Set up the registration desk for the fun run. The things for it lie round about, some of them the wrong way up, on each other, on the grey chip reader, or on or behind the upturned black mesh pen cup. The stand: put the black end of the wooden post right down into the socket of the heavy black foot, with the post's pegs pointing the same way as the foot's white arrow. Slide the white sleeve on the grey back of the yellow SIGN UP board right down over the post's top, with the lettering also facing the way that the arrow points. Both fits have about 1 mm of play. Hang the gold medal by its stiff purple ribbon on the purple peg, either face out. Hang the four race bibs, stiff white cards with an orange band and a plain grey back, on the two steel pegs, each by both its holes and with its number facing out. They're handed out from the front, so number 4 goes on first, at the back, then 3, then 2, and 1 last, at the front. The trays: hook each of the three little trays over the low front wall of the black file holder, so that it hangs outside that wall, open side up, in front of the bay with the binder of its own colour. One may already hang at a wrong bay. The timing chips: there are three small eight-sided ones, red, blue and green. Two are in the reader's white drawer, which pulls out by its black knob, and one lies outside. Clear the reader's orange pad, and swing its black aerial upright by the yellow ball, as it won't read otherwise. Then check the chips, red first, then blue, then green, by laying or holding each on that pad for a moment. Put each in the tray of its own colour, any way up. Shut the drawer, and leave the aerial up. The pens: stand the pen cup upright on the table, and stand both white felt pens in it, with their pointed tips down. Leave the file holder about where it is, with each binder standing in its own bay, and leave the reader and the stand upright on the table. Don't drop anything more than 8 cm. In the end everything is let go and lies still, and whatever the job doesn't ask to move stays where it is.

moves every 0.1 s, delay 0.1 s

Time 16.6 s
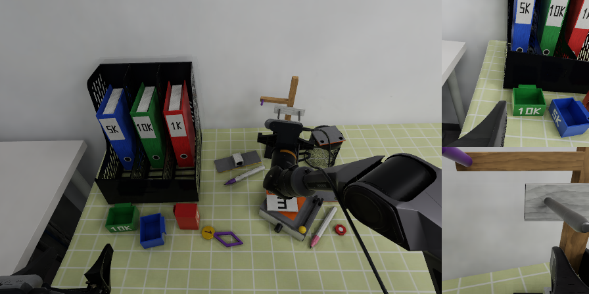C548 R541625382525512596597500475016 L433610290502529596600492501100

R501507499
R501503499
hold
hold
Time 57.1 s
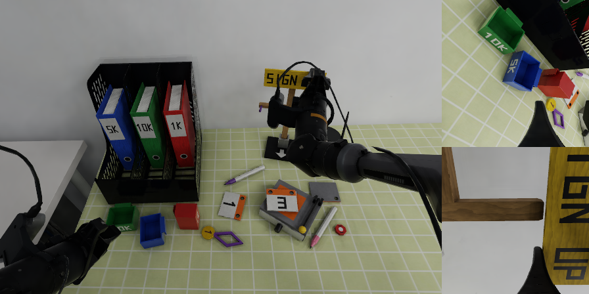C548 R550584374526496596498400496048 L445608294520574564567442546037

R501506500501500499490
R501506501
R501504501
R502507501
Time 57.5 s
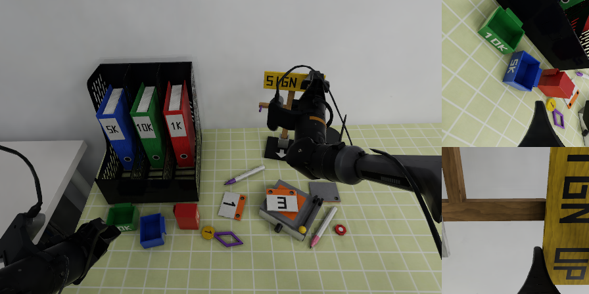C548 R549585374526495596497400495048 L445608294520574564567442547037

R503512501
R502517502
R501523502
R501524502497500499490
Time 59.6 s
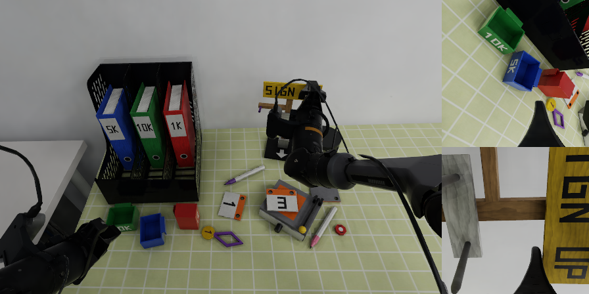C548 R550593375526495596497400496056 L445608294520574564567442547037

R500498500
R501497500
R501497500
R501497500
R501497500
R500497500
R500497500
R500497500
R500498500
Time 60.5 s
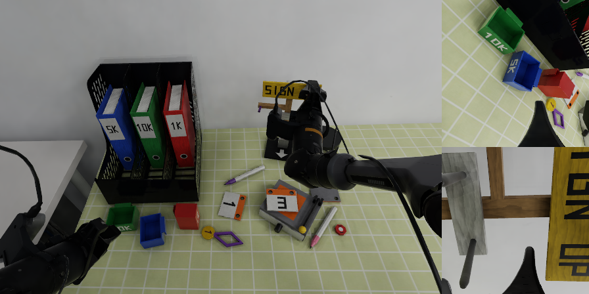C548 R550593374526495596498400496061 L445608294520574564567442547037

hold
hold
R495500489 L506499504495501499511
R491501477499500500500 L513498509490502499511
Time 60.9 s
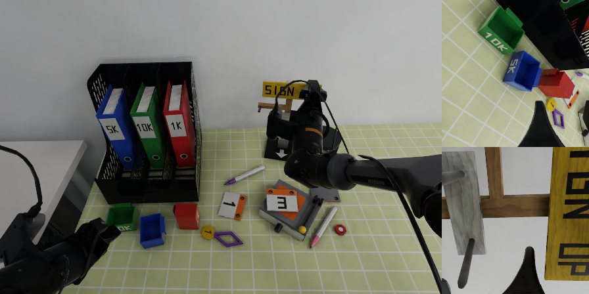C548 R550593374526495596497400496061 L445608294520575564567442547039

R491497468498496505500 L525499518482502500505
R490490463497492510500 L534502525476501501500
R497480468496487520500 L544513530473499506500
R501475473495483527500 L551522531472498509500
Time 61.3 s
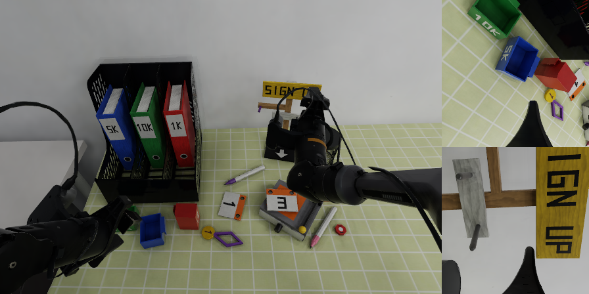C548 R548591365522498597503400497061 L454610300521586546568453556047

R504475471492480531500 L555532526476496513500
R506476466489478532500 L555538521479495516500
R509484452485479532500 L551540514485495517500
R510492441481480532500 L546540509488495517500
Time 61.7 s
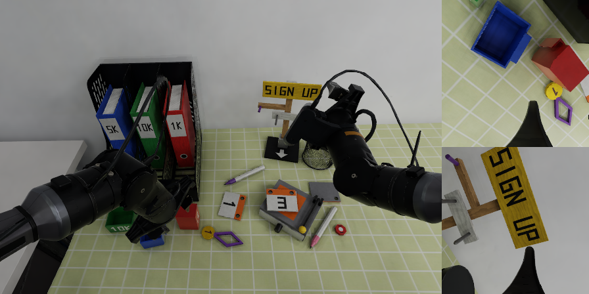C548 R550582355501509600537407508061 L473622309506598521572481567047

R513506431477485528500 L534533503492496514500
R516517425475489524500 L524525500495496511500
R519529424474495519500 L513515499498497508500
R521536426473499517500 L508509500499498506500
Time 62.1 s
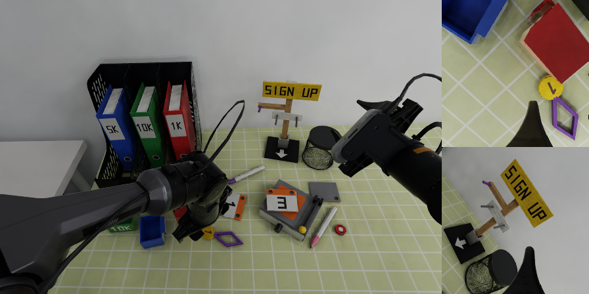C548 R556581333481527594561428533061 L486634311491599512571498570047

R520540432475503513500 L503503500499499504500
R521542436476506510500
R519537450480507506500 L498497500
R516531462484507503500 L498496500
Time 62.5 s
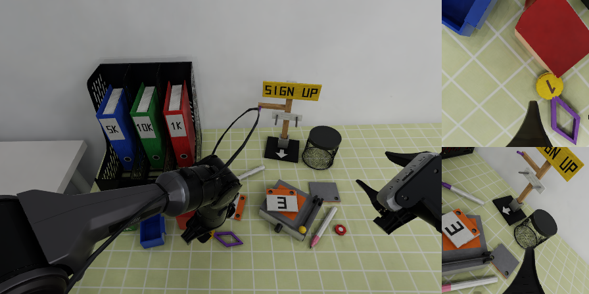C548 R563592311478547586572449546061 L488637311488599511571501571047

R510522475489505502500 L498496499
R508517482492504501500 L498497500
R505511489495502500500 L498498500
R503507493497501500500
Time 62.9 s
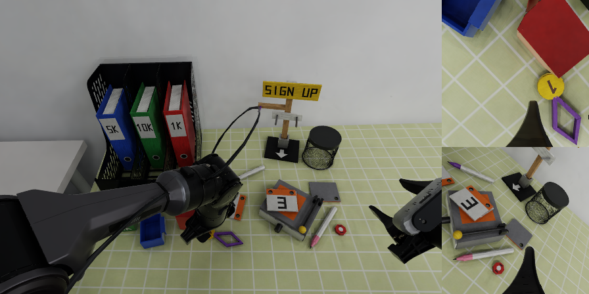C548 R566597303482554582577456547061 L487636311487599511570502571047

R501505496
R500504496
R500504496
R500503497
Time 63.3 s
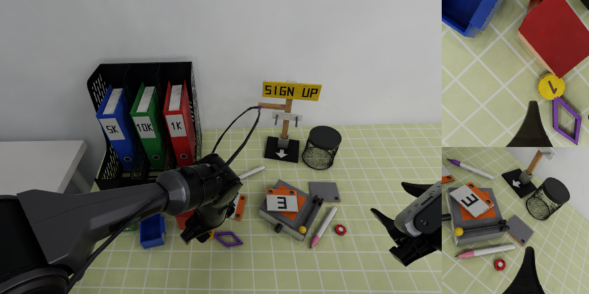C548 R567597303483555582578456546061 L487636310486599510570502571047

R499503497
R499502498
R499501499
hold
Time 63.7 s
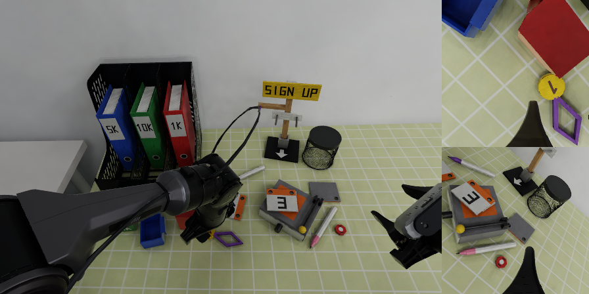C548 R567598302483556581577457546061 L487636310486599510570502571047

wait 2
L499505501
L498511502
L497522504500499500500
L496531504
L495533503
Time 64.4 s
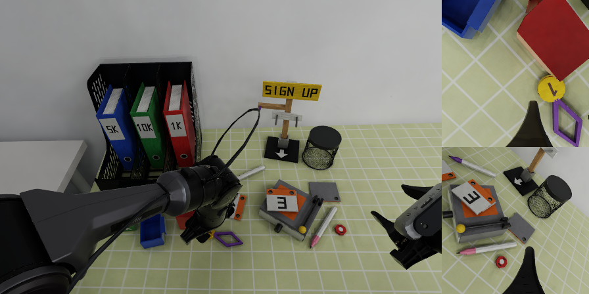C548 R567598302483556581577457547061 L487638311487598511571502571047

L495529502
L496522501
L496517501
L497512500
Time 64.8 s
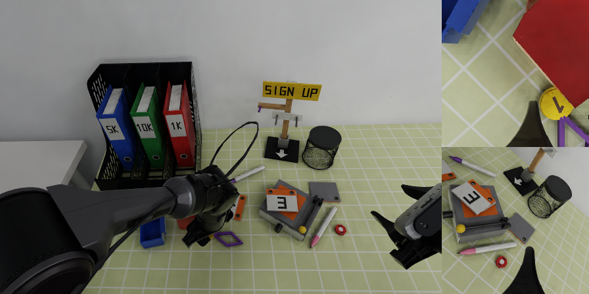C548 R567598302483556581577457547061 L486645312487598511570501571047

L497510499
L497508498
L497508498
L497507498
L497507498
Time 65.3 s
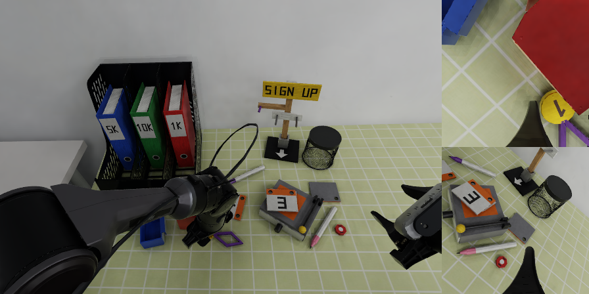C548 R567598302483556581577457547061 L486647312487598511570502571047

L497506499
L498504500
hold
hold
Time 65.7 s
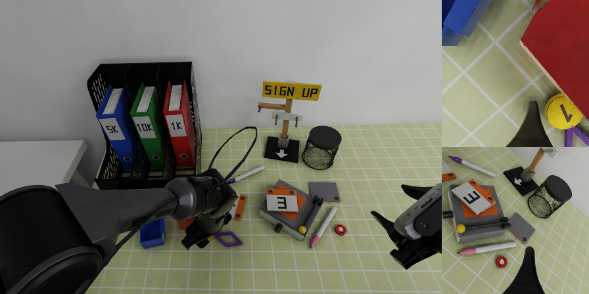C548 R567598302483556581577457547061 L485648312486598510570502571047

hold
hold
hold
L500500499500500500492
L500500499501500500492
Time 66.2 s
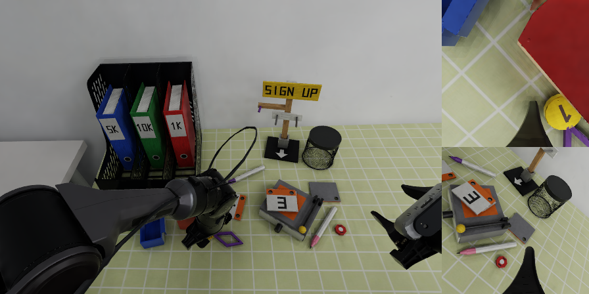C548 R567598302483556581577457547061 L485648312487599511570502571046

L500500500501500500485
L501499500500500499485
L501499499500500499486
L501499499500500499489
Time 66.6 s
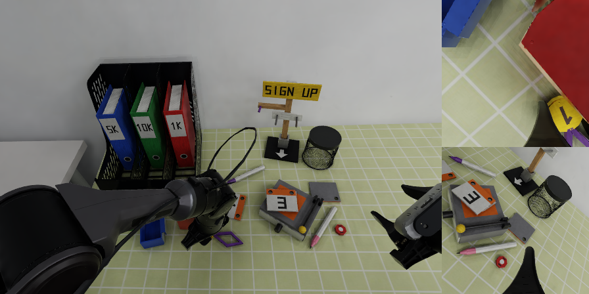C548 R567598302483556581577457547061 L485648312486598511570502572031

L501499499500500499492
L501499499500500500492
hold
hold
